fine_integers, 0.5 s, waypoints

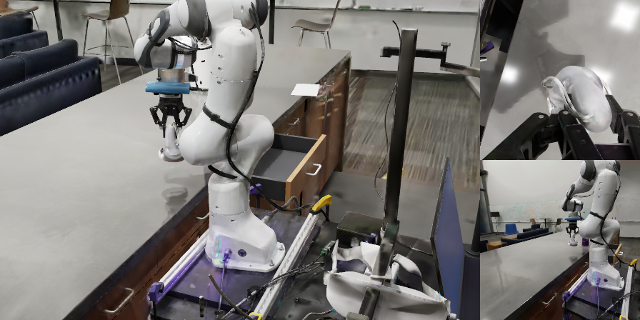R 262 322 237, -18 -4 -98, -30 95 2, 37. Camera -1197 -534 865, 85 35 -39, 39 -92 0
26151,32168,23745,4575,-29206,190,3736

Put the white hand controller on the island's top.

24361,34538,23400,4273,-29008,442,32
